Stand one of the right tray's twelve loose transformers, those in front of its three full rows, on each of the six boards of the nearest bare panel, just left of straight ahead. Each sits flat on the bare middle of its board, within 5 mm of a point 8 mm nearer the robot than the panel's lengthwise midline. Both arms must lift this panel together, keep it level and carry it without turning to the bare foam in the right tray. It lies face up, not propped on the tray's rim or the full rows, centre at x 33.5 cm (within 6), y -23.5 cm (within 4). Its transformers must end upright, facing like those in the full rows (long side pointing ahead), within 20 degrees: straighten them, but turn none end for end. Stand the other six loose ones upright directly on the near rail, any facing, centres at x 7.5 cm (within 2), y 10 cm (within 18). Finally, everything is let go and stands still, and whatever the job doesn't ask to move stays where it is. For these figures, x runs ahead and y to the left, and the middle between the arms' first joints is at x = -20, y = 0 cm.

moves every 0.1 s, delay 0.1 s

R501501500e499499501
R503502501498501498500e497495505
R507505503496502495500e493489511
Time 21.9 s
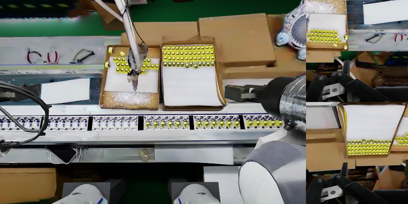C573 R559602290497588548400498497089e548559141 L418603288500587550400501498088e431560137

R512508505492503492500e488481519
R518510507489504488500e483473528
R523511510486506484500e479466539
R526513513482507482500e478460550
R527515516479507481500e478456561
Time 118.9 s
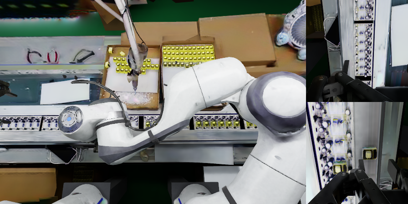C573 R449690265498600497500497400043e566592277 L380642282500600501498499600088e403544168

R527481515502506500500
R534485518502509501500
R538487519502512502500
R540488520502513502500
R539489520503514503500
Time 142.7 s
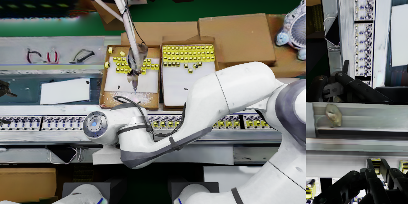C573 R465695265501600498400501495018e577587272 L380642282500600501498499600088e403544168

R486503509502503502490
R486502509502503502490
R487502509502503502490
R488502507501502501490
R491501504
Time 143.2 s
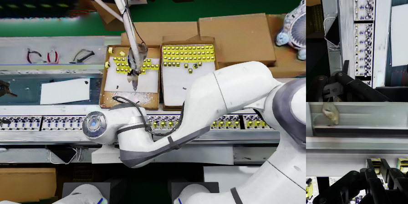C573 R463695266500600500400500497018e576587273 L380642282500600501498499600088e403544168

R495501501
hold
hold
R502500499
R502500499
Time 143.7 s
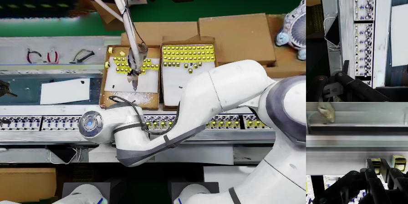C573 R462696267500600500400500497018e574587274 L380642282500600501498499600088e403544168

hold
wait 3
R501499498
R500499498
R500499498
R501499498
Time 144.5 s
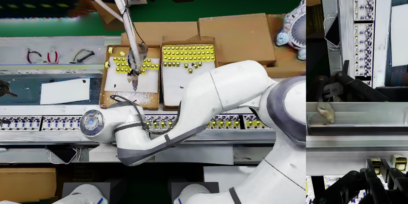C573 R462696267500600500400500498018e574588274 L380642282500600501498499600088e403544168

hold
R502499499
hold
hold
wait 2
R501499501501500500514
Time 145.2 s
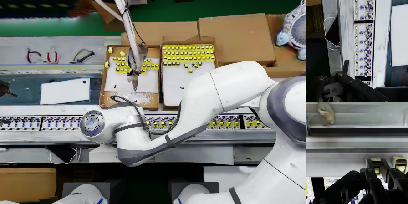C573 R462696266499600499400499498018e575588274 L380642282500600501498499600088e403544168

R500499501501500500514
R500499500501500500514
R500499500500501500505
hold
hold
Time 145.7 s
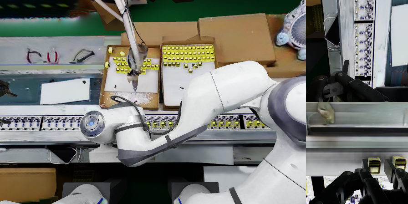C573 R462695267499600500400499497031e575588273 L380642282500600501498499600088e403544168

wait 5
R500499500
R500497500
R500493500
R500489500
R501483499
R501479498
R505477499
R509478502
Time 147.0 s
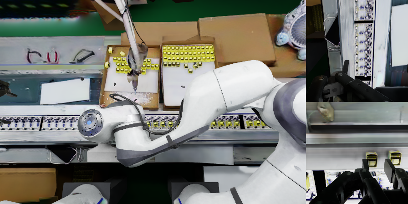C573 R461691268498600501400498498031e577587272 L380642282500600501498499600088e403544168

R516481506
R521485510499498498500
R528488514499497498500
R532491517499497499500
R534492519498497499500
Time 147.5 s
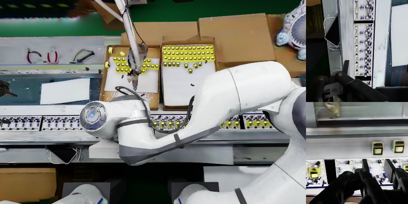C573 R466684272499600502400499500031e583586269 L380642282500600501498499600088e403544168

R536493519498497499500
R535492519498497499500
R534492519498497499500
R533492518498496499500
R533492518498496499500
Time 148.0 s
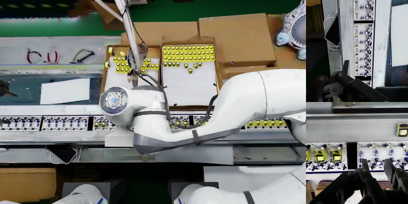C573 R479682281499600502400499499031e594585261 L380642282500600501498499600088e403544168

R532492518498497500500
R532492518498497500500
R532492518498497500500
R531492518498497500500
R531492518498497500500
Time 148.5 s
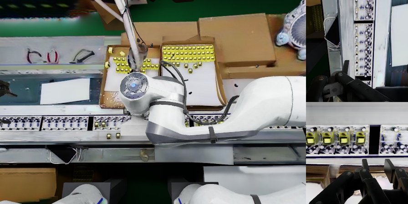C573 R491680289500600502400500498031e603584253 L380642282500600501498499600088e403544168

R530492519498497501500
R529492521497497501500
R528493523497497501500
R527494526497497501500
R525494529497497501500
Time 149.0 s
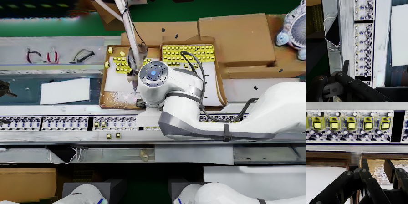C573 R503678297501600503400501497031e609584246 L380642282500600501498499600088e403544168

R523496531497497502500
R521497532497497502500
R521499533497497502500
R521502533496497503500
R521504533496497503500
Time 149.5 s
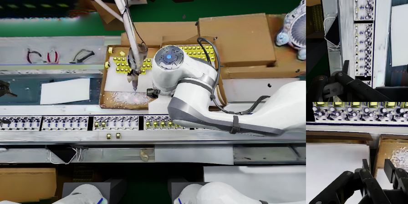C573 R514676309502600504400502496031e611584242 L380642282500600501498499600088e403544168

R521504534496498503500
R520504534496498503500
R520504534496498503500
R520505534496497503500
R519506534496497504500
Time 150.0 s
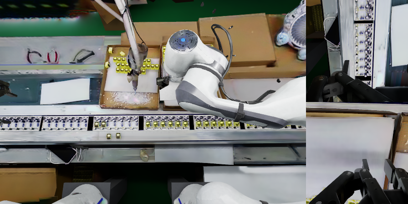C573 R522676320503600504400503495031e612585242 L380642282500600501498499600088e403544168

R519506534496497504500
R518507534496497504500
R518507535495497503500
R517507535495497503500
R516507536496497503500
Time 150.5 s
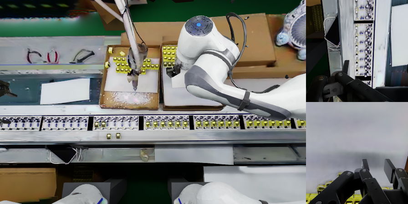C573 R532677331502600504400502495031e612587243 L380642282500600501498499600088e403544168

R516507536496497503500
R516508534496497503500
R514509532496497503500
R510509526496498503500
R506510522496498503500
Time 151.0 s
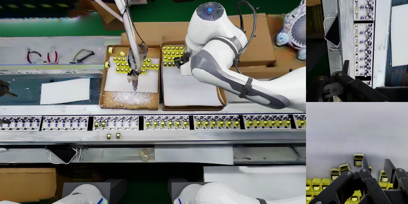C573 R540677343502600504400502494031e611590246 L380642282500600501498499600088e403544168

R503510519496498503500
R502510517496497503500
R501510515496497503500
R499510512496497503500
R499510511496498503500
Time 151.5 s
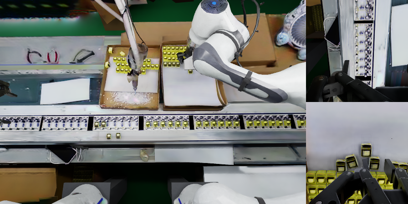C573 R543678348502600503400502494031e610591249 L380642282500600501498499600088e403544168

R498511511496498503500
R499511511496498503500
R498511509496497503500
R497511508496497503500
R496511508496497503500
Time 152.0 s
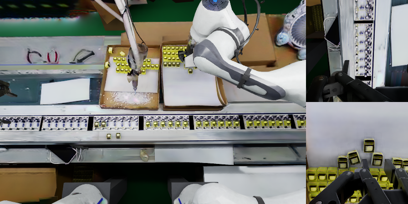C573 R544678351502600503400502494031e609592250 L380642282500600501498499600088e403544168

R496510506496498503500
R496509505497498502500
R496509504497498502500
R496508504497498502500
R496508504497498502500
R496508504497498502500
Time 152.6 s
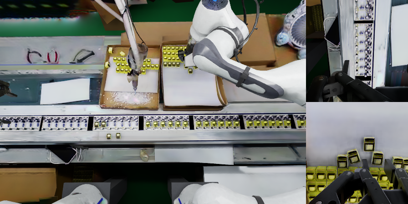C573 R543680352501600502400501493031e608593251 L380642282500600501498499600088e403544168

R497505503498498502500
R498503502
hold
hold
R501499498
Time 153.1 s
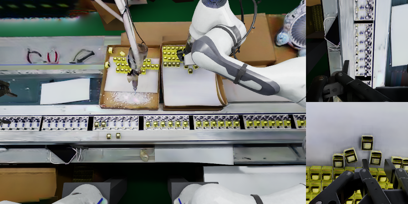C573 R542681353499600500400499491031e607594253 L380642282500600501498499600088e403544168

R501498498
R501498498
R501498498
R501498498
R501498498
R501498498
R501498498
R500500498500502500500
R499501498500504500500
R498505499500505500500
R497508499500507499500
R496508499500507499500
R496511499500506499500
R496513499500505499500
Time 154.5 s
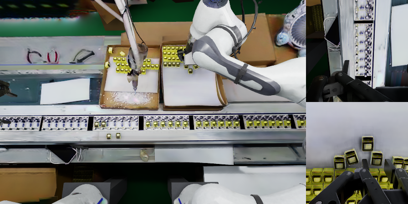C573 R543682353499600500400499495031e607594253 L380642282500600501498499600088e403544168

R495513500501504500500
R495513501501503500500
R494513502501503500500
R494512503502503500500
R493511503502503500500
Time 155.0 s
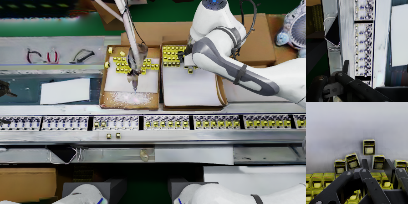C573 R543684352499600498400499496031e607595253 L380642282500600501498499600088e403544168

R493509504502503500500
R493508505502503500500
R494508505503503500500
R494507505503503500500
R495507504502502499500
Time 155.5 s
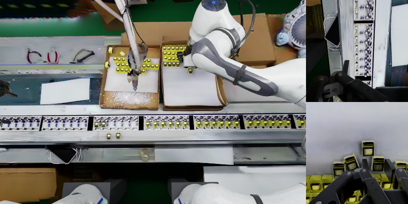C573 R543685352499600498400499497031e607595253 L380642282500600501498499600088e403544168

R498505503
R499503503
R501501502
R502499501
R502499501
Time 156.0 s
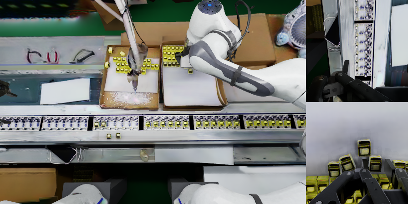C573 R541687353500600500400500499031e607596254 L380642282500600501498499600088e403544168

hold
hold
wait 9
R500499500500500500469
R500499500500500500469
R500499500500500500471
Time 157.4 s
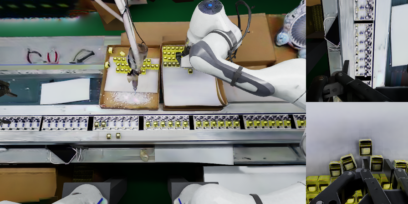C573 R542686353500600500400500499017e607596254 L380642282500600501498499600088e403544168

R500499500500500500484
R500499500500500500484
R500499500500500500484
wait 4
R500499499
R500497499
R500493499
R500489499
R500484498
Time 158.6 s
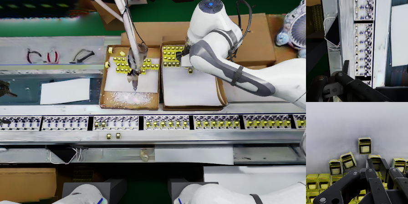C573 R541685353499600501400499499017e607596254 L380642282500600501498499600088e403544168

R501480496
R499478491
R496479487
R491482479
R488486472497499499490
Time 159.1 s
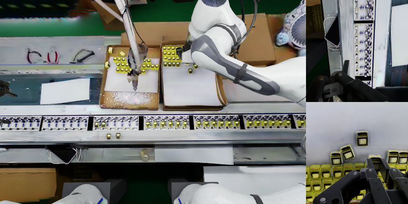C573 R540679354498600502400499499017e607595253 L380642282500600501498499600088e403544168

R484491463497500499490
R481494458497500498490
R480497454497501498490
R479498454497501498490
R479498454498501498490
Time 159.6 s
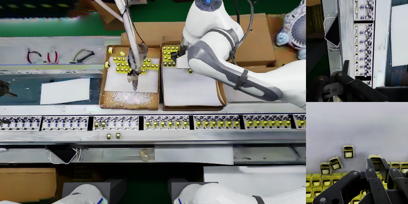C573 R534676346498600502400498497016e609593250 L380642282500600501498499600088e403544168

R479497455
R479497456
R479497457
R479498458
R480498458
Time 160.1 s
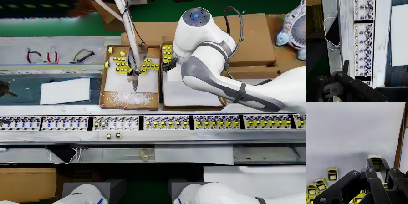C573 R525676332498600501400498497016e611591247 L380642282500600501498499600088e403544168

R480498459
R480497459
R480497460
R480498460
R481498460
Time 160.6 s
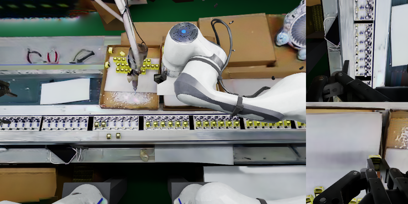C573 R516675320498600501400498497016e612590245 L380642282500600501498499600088e403544168

R481498460
R481498460
R481498461
R479499463
R477500465
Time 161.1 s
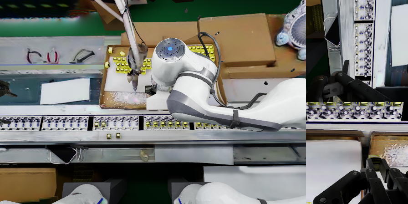C573 R508675307497600501400497497016e611588245 L380642282500600501498499600088e403544168

R474501470
R470502474499501497490
R466503478499501497490
R464504481499501497490
R463505483499501497490
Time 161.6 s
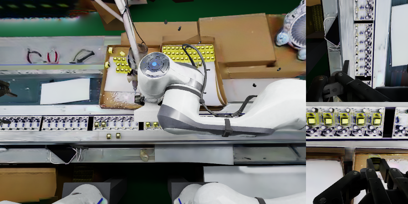C573 R498675298497600501400497497016e608587249 L380642282500600501498499600088e403544168

R464507484499501497490
R464508486499501497490
R465508489499502497490
R464508492500502497490
R464507493500502497490
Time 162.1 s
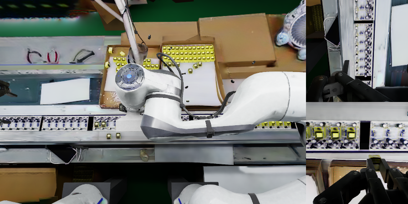C573 R484676290497600500400497496016e599586258 L380642282500600501498499600088e403544168

R463507493500502497490
R463507493500501497490
R463508494500501497490
R463508494500502497490
R463508494501502498490
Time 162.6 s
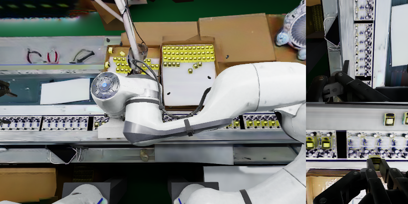C573 R469678284498600499400497496016e587586267 L380642282500600501498499600088e403544168

R463507494501502498490
R466508495501502498490
R469509496502502497490
R475513499502502497490
R479515501502501497490
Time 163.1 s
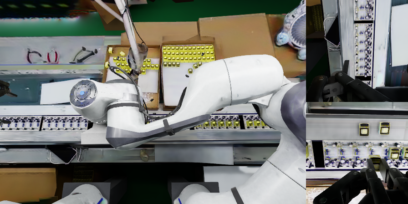C573 R457680280498600498400497497016e576587272 L380642282500600501498499600088e403544168

R487518504502501498490
R492519506503501498490
R496514507503502498490
R498513506503502498490
R498512506503502499490
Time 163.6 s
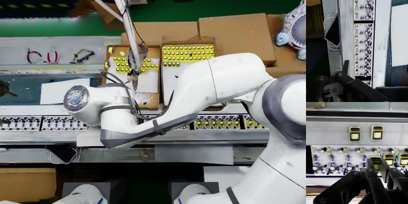C573 R453686278499600498400499497016e570588275 L380642282500600501498499600088e403544168

R498511506503501499490
R498511505
R498511505
R498511504
R497511504
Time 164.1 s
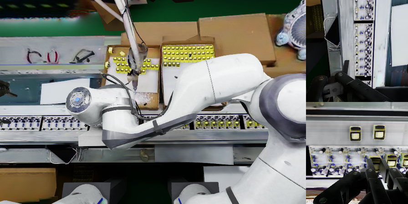C573 R454689279499600499400499496016e570588275 L380642282500600501498499600088e403544168

R497510504
R497509504
R497507504
R497506504
R496505504
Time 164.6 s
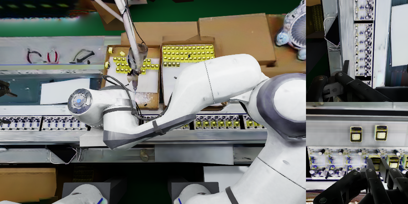C573 R454690279499600499400499496016e569589276 L380642282500600501498499600088e403544168

R496505504
R497504503
R499502503
R501500503
R502499503
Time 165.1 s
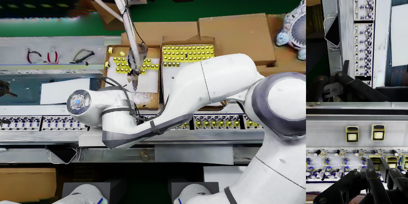C573 R452692279499600499400499497016e567589276 L380642282500600501498499600088e403544168

R503499502
R502499500
R502500498
R501500497
R501501496
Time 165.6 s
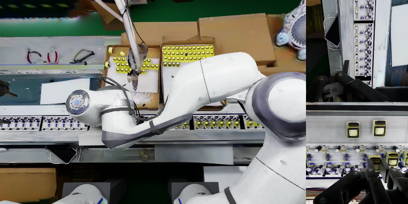C573 R453692281500600501400500497016e567587276 L380642282500600501498499600088e403544168

R501501496
R500500496
R500500496
R500500496
R500500497
R500500498
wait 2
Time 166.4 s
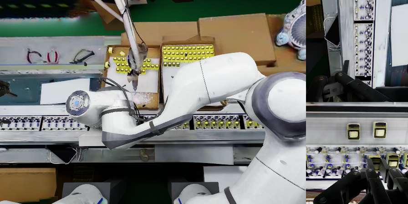C573 R453692280500600501400500497016e567587276 L380642282500600501498499600088e403544168

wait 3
R499501500
R499503501
R499504501
R498506501
R498507501
R497507501
R497507501
R496507501
